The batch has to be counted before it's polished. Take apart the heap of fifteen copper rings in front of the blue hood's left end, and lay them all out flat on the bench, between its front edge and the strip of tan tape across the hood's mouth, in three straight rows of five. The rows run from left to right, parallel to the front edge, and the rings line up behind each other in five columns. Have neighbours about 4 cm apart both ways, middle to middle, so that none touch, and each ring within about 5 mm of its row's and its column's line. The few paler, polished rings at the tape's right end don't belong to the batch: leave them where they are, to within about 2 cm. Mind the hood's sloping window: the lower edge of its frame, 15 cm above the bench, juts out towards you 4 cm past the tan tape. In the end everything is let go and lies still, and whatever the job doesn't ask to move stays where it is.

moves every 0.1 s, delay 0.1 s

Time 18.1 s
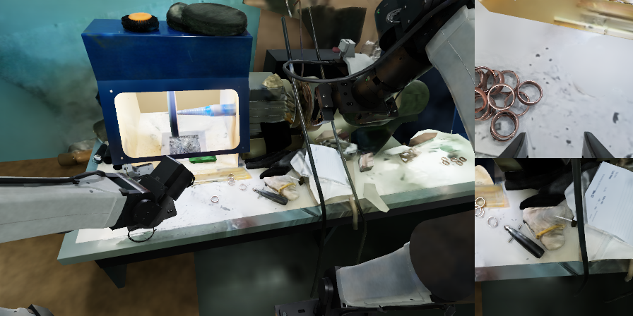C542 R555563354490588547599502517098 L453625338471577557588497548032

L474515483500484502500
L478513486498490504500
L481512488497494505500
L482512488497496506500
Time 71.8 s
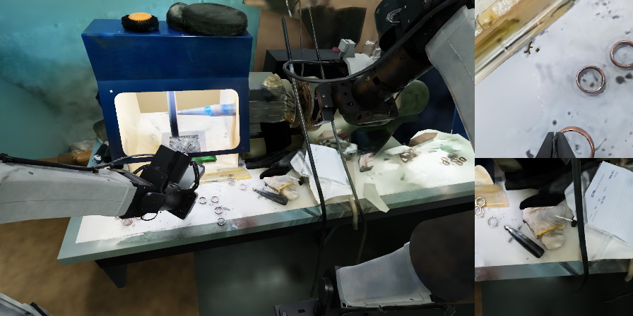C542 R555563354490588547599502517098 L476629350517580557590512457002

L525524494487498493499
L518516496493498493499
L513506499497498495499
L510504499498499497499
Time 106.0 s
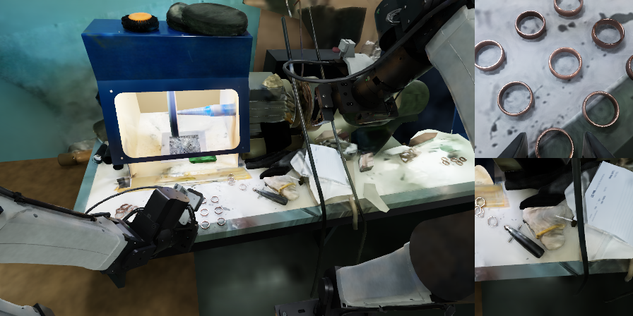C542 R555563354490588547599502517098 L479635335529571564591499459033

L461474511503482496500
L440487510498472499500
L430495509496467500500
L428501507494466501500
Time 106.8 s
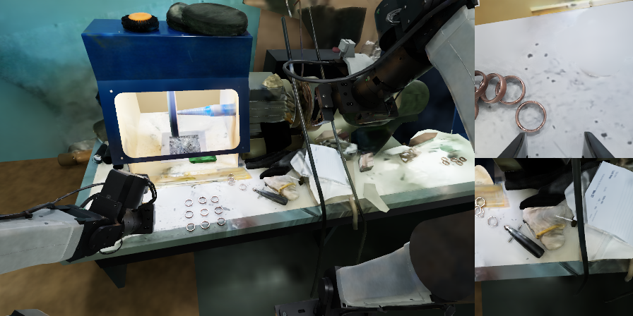C542 R555563354490588547599502517098 L447631338495577564600500509033

L489501500500494500500
L492501501500496500500
L494501500
L494501500
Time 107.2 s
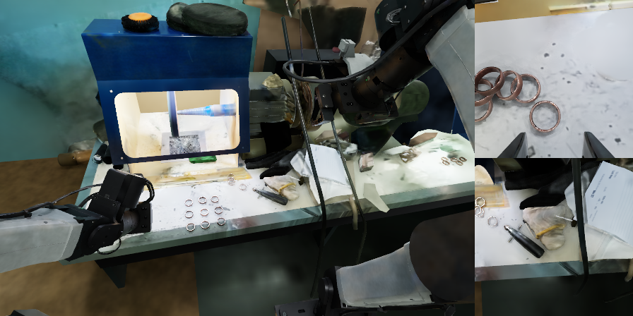C542 R555563354490588547599502517098 L445632338492577563599499514033

L495501500
L496501500
L497501500
L498501500
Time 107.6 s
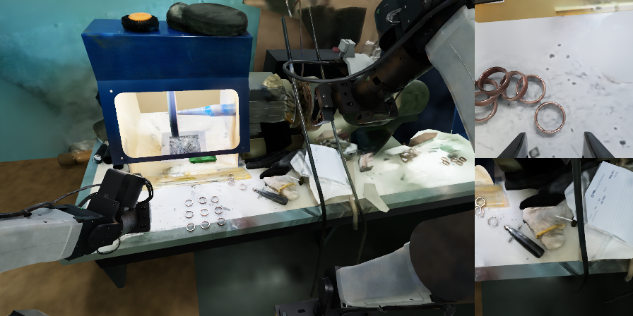C542 R555563354490588547599502517098 L444632338491577563599499515033

hold
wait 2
L499504506501499500504
L497508511502498500500
L496514512501497500500
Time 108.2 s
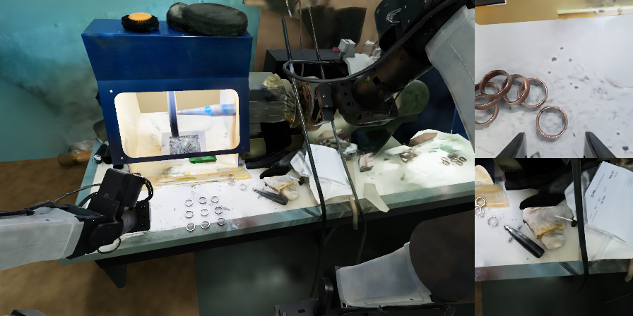C542 R555563354490588547599502517098 L444632339490576564599499516035

L496516510
L497517504498499501500
L498515501497500501500
L500511499497500501500
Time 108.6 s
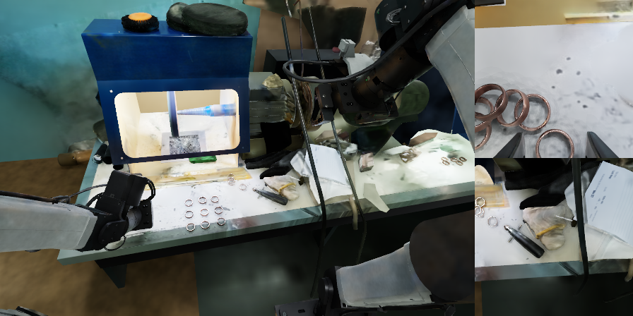C542 R555563354490588547599502517098 L443637342488576564598499519036

L500508499
L501503500
hold
hold
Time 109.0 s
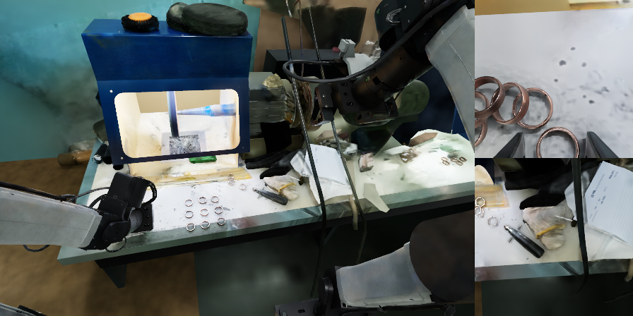C542 R555563354490588547599502517098 L442640342487578562598500519036

hold
L501500500500500500477
L501501500500500500477
L501492502502501499489
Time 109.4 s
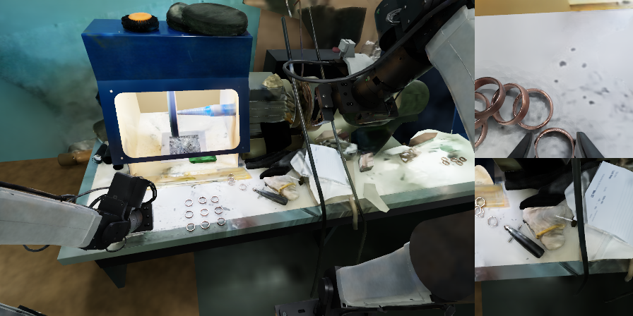C542 R555563354490588547599502517098 L442640342487577562598500520023

L502484503505501498492
L504477503507502498492
L506473502507502498492
L517485501504508499490
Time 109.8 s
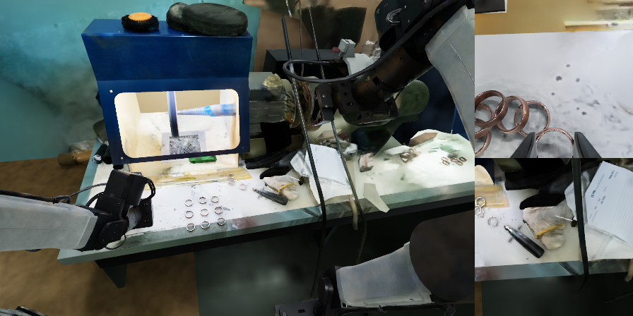C542 R555563354490588547599502517098 L443635343488574566598498520022

L527495504502513500490
L544501511502521501490
L555504517503527502490
L553507519503528503490
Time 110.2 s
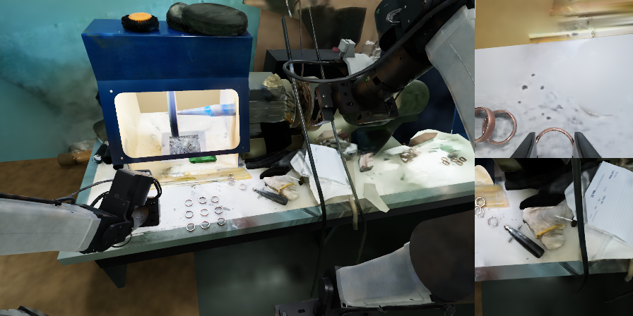C542 R555563354490588547599502517098 L451634346496571570600497508022

L544511517503526503490
L529511512503519503490
L521507509503515501490
L514504504501510501490
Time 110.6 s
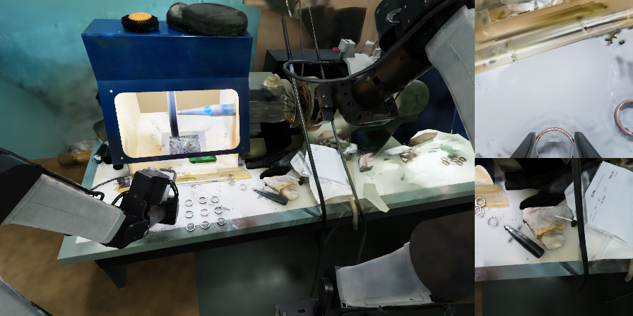C542 R555563354490588547599502517098 L462637352509568573599499489022

L510505500499508501490
L508503500499506501490
L507501500500505500490
L507498501500505500490
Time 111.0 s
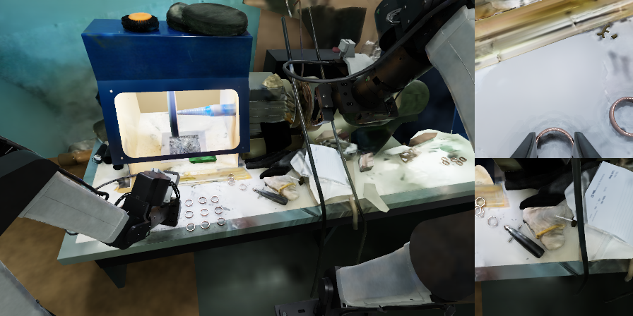C542 R555563354490588547599502517098 L463639352511568572599500485022

L507498501500505500490
L507499501500504500490
L507499500500504500490
L505500500500503500490
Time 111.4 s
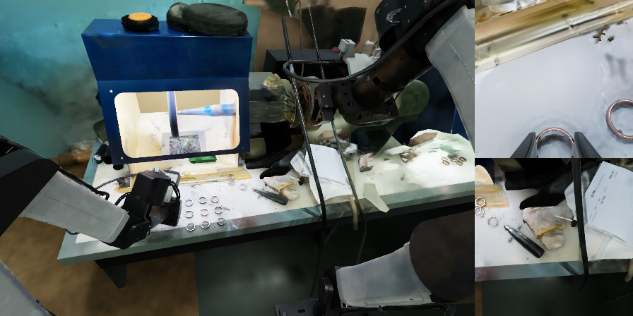C542 R555563354490588547599502517098 L463639352512568572599500484022

L504500500
L503500500
L502500500
hold
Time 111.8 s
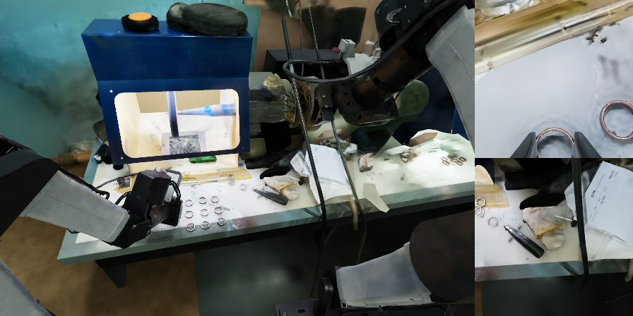C542 R555563354490588547599502517098 L464639353513568572598500482022

hold
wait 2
L501494500501500499514
L502488501502501499511
L499476500505499498506
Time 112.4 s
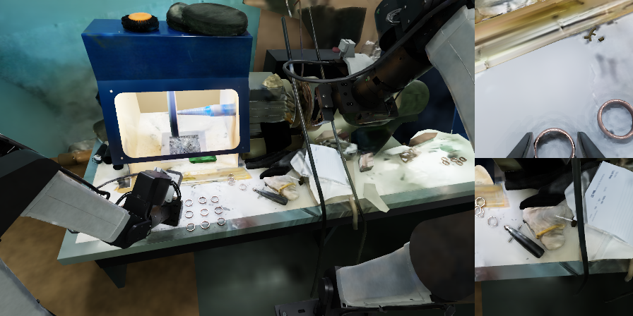C542 R555563354490588547599502517098 L464639352514568572598500481029

L495462501508498496500
L477463494506492497500
L457474486502486498500
L441493477497479500500
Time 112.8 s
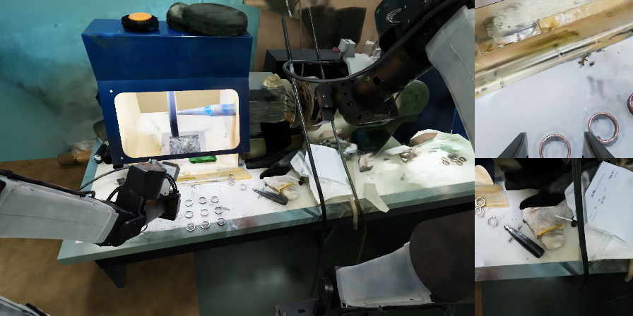C542 R555563354490588547599502517098 L463628352514564576598499482032

L432509470493475501500
L446519472491479502500
L461521476492484502500
L477517483495490501500
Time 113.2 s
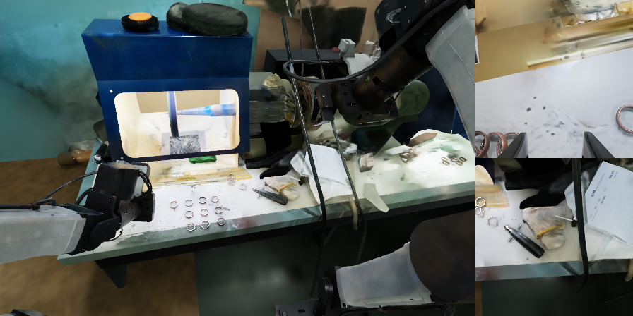C542 R555563354490588547599502517098 L447628346500568573600500501032

L483513486497492501500
L486509488498494500500
L488509489498494500500
L488508489498495500500
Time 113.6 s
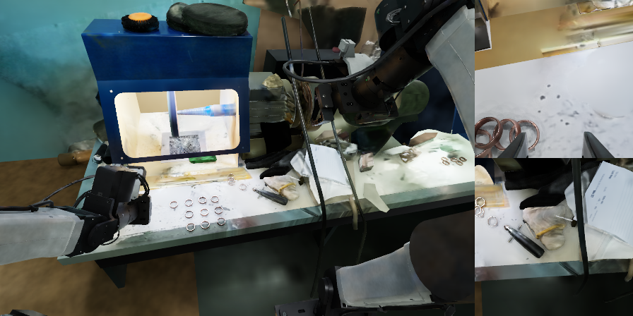C542 R555563354490588547599502517098 L445630345497570572600500504032

L489508490498495500500
L491505492499496500500
L495503496499497500500
L497501498
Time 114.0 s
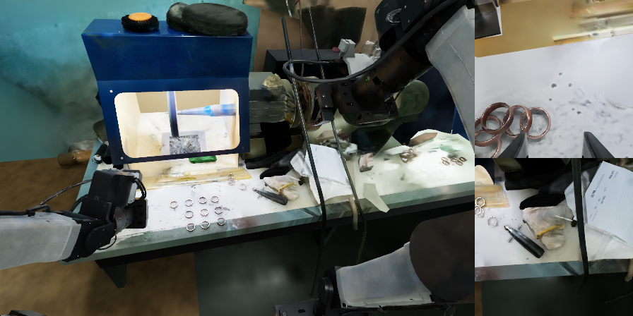C542 R555563354490588547599502517098 L442631343495571571600500508032

L498501499
hold
hold
hold
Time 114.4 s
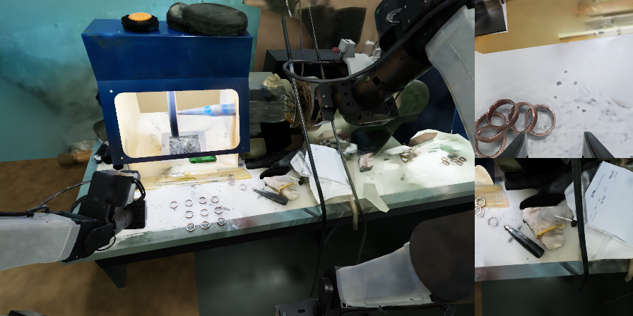C542 R555563354490588547599502517098 L442632342494571570600500509032

hold
L500500506502499500481
L499500512504497500481
L498503515504496499491
L497506515503495499500
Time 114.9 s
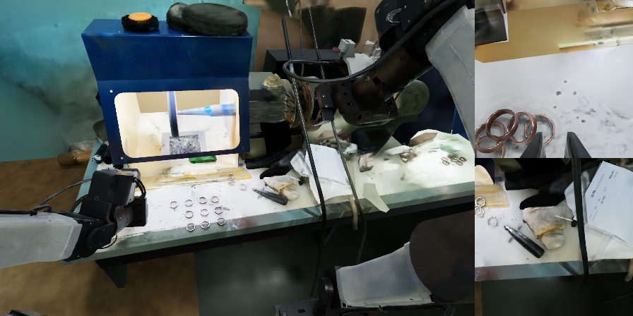C542 R555563354490588547599502517098 L442631344493569572599499510014

L498508512502496500500
L499509509500497500500
L500511506499499500500
L501511506498500500500
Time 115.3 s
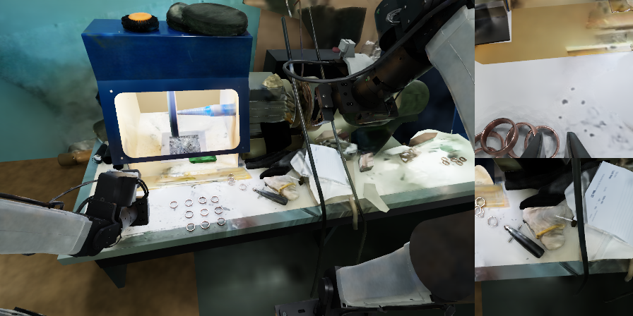C542 R555563354490588547599502517098 L441635347490568572599499514014

L501511505
L501511505498500501500
L502507505
L502505505
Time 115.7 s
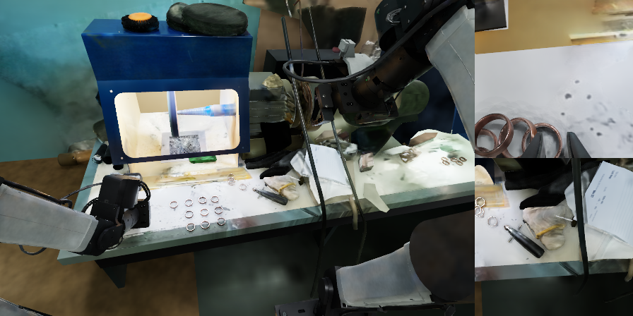C542 R555563354490588547599502517098 L440638347489570571599500515014

L502504504
L502503504
L502503503
L502503503
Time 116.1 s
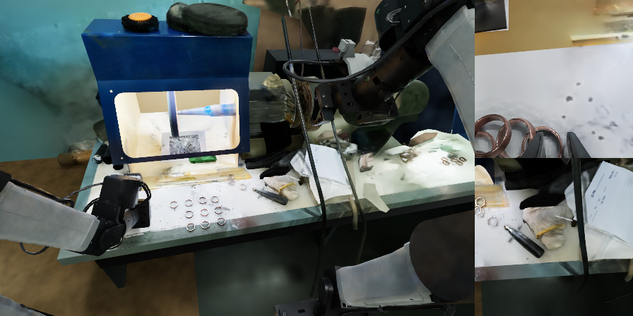C542 R555563354490588547599502517098 L440639347489570571599501515014

L502503503
L502503503
L502502502
L502502500
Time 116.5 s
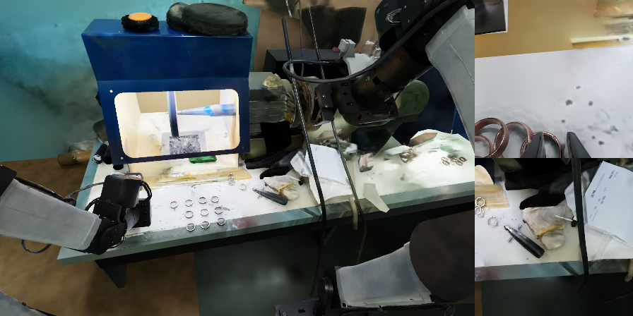C542 R555563354490588547599502517098 L440639348488570571599501515014

L502501500
L502501500
L502501500
L502501499
hold
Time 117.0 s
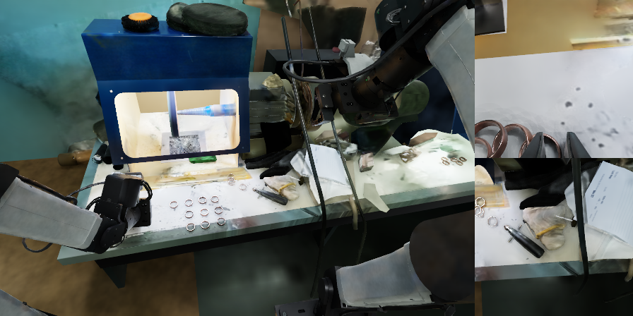C542 R555563354490588547599502517098 L440639348488570571599501515014

hold
L500500499499500499486
L500500499499500499486
L503491500502501499495
L504482501504501498500
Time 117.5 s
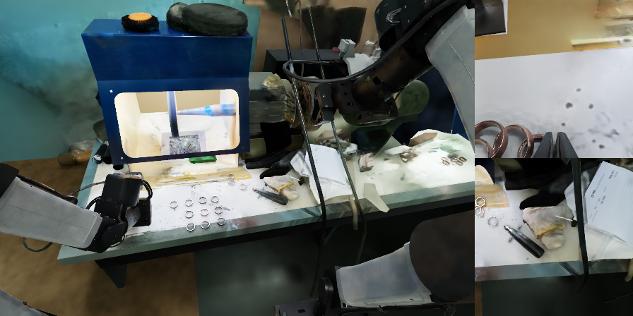C542 R555563354490588547599502517098 L440639348488570571599501515004

L506475500506502498500
L508468502509503498500
L524475499506509498497
L537487494502514499497
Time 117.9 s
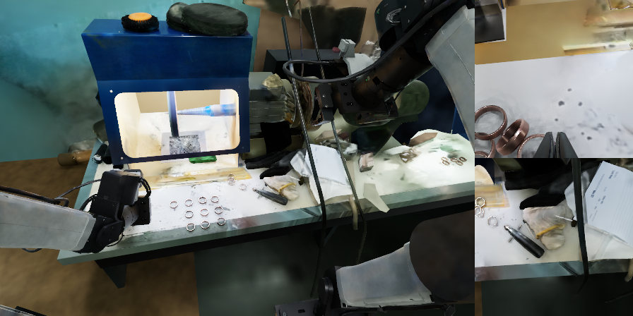C542 R555563354490588547599502517098 L442635347491569572599500513003

L556493493501521500497
L568492495502526500497
L561498496501524500497
L549504499501521501498
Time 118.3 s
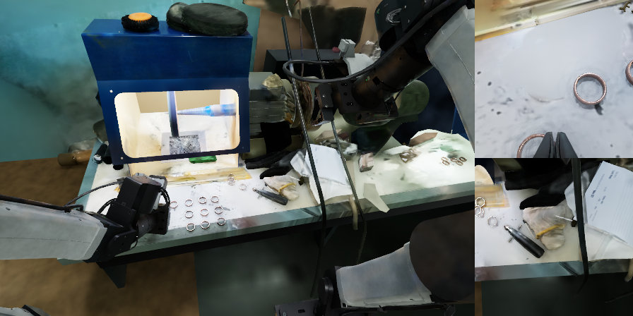C542 R555563354490588547599502517098 L460636342508572569599500490003

L530502505503513500498
L520497510506508498498
L511496509505504498498
L508498505503503500498
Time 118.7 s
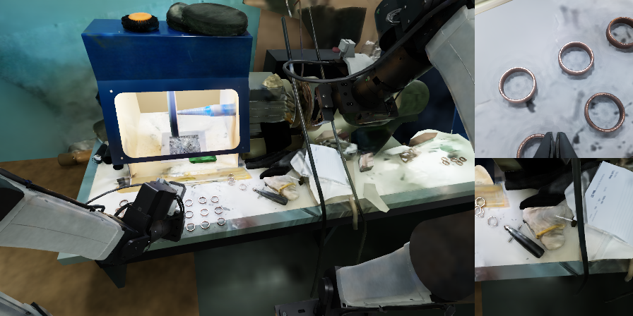C542 R555563354490588547599502517098 L468639342516572568597500477003

L505498503502503500498
L505498502501503500498
L505498502
L505497502
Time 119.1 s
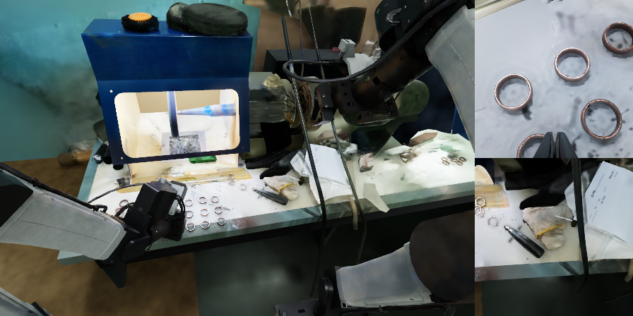C542 R555563354490588547599502517098 L469639343517571568597500477003

L504497502
L504497502
L504497502
L503498502
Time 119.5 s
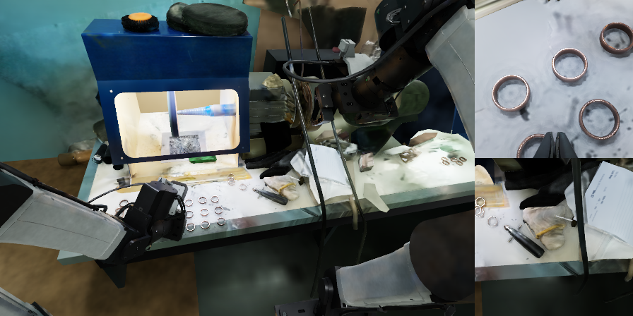C542 R555563354490588547599502517098 L469639343518571568597500475003

L502498502
L501498502
L501498501
L500498501
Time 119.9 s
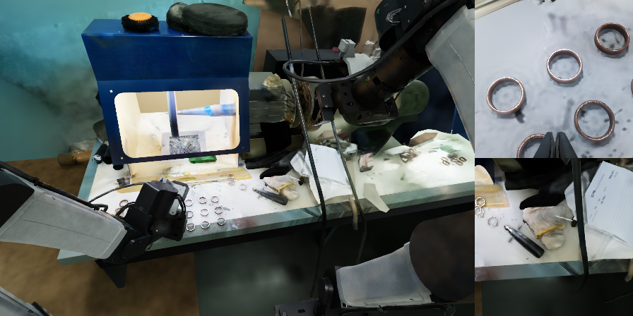C542 R555563354490588547599502517098 L470639343519571568597500474003

L500498501
L500498501
L500498501
L500498501
L500498501
L500498501
L500498501
L500498501501499500514
L500498501501499500511
L500499501501499500507
L498499501
L498499501
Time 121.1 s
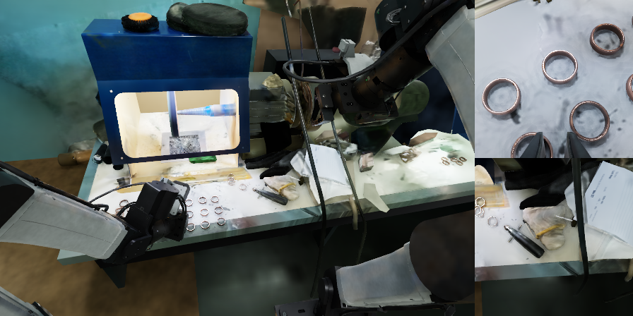C542 R555563354490588547599502517098 L470639343519571568596500473014

L498499501
L500491503503499499500
L502484505505499497500
L500478506506499496500
L497477506506498496500
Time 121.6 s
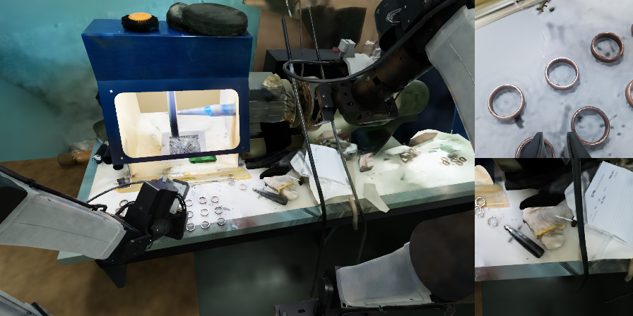C542 R555563354490588547599502517098 L470637343519569570597499474014

L478477505505492497500
L461478503503487498500
L434485501500478499500
L418496497497473500500
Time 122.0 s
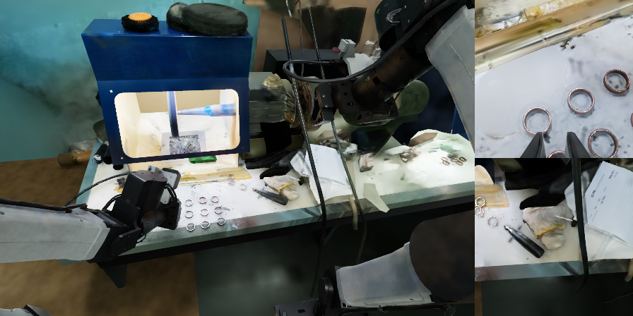C542 R555563354490588547599502517098 L461626347513563576599497485014

L416511490492473502500
L422520484489475502500
L447522483490483502500
L469522484492490501500
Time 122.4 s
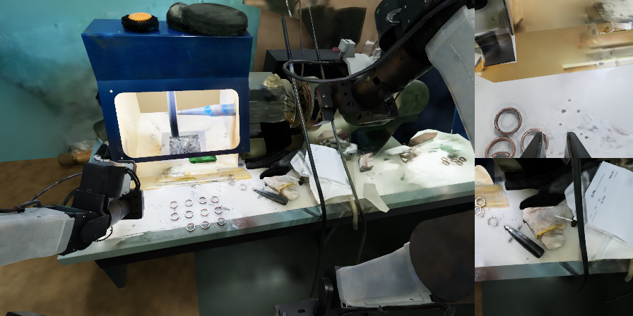C542 R555563354490588547599502517098 L438627346492568573599499512014

L487519486494496501500
L492518487494498501500
L494516488495499501500
L494515488495499500500
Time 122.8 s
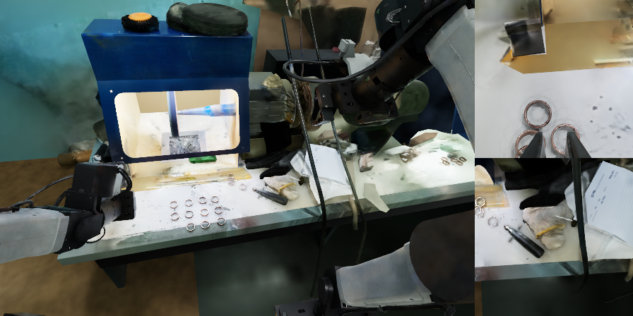C542 R555563354490588547599502517098 L434628345488569572599500516014

L494515488495499500500
L495514489496499500500
L497511491497500500500
L499507495
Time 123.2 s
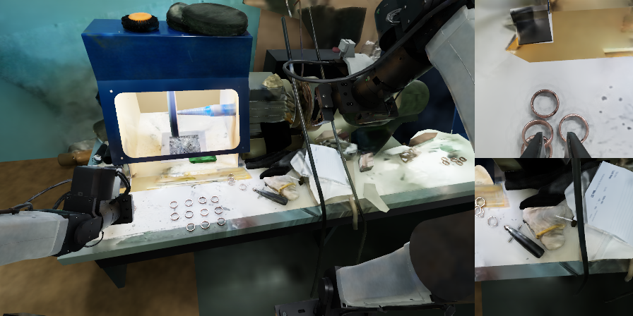C542 R555563354490588547599502517098 L432630343487571570598500518014

L500502499
hold
hold
hold
L509501500499503500518
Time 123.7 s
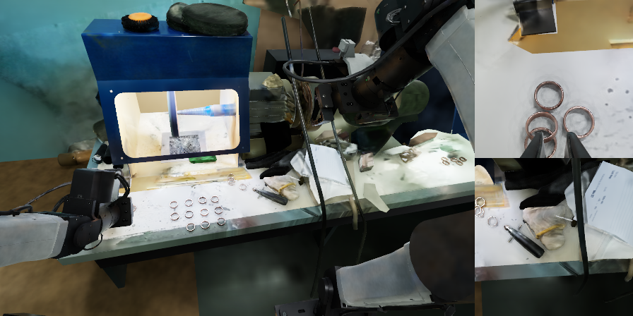C542 R555563354490588547599502517098 L432632342487571569598501518014

L518502501499505501518
L522503501499506501509
L524501502499505500500
L514498503
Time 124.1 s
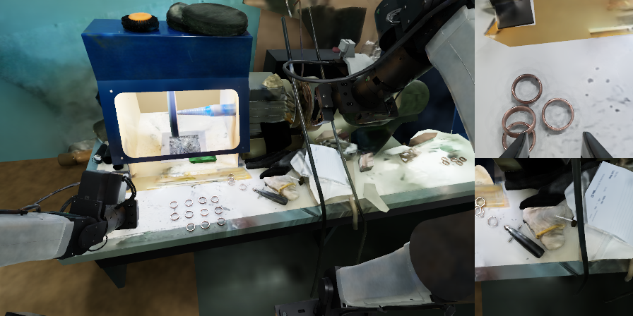C542 R555563354490588547599502517098 L437633342491573568599501512031

L507496505
L502494505502498500500
L502493506502498500500
L502493506503498500500
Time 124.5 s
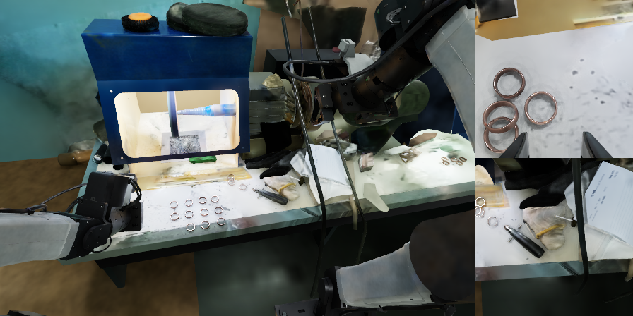C542 R555563354490588547599502517098 L439634341492574567599501510031

L502493506503498500500
L501493506
L501493506
L501494506
